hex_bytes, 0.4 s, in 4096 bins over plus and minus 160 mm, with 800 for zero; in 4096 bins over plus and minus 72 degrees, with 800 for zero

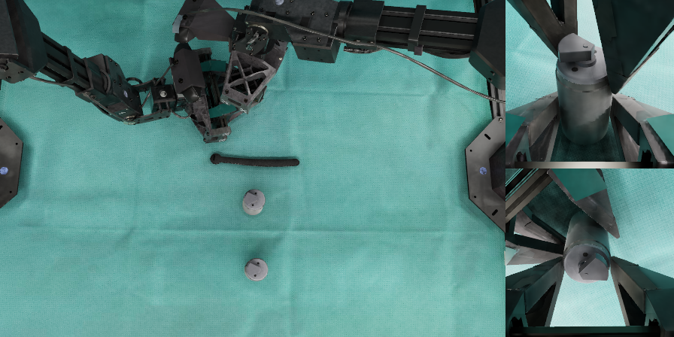R 39 736 306, -1 100 0, 43 0 90, 34. L 36 773 310, 95 23 23, 24 -1 -97, 32. Camera 794, 5 98 22, 100 -5 0

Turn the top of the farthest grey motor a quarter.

7F680C7E77FF8058029C17FB7FB7FA8027FF7F960A
